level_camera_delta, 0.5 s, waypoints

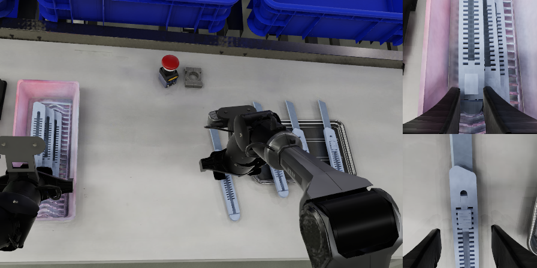R 207 844 351, -3 100 8, 98 1 20, 42. L -159 823 314, -7 78 62, 100 2 8, 21. Camera 875, 16 88 45, 98 -18 0

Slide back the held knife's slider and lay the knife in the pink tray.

R499519504501500500499 L500500500500500500515
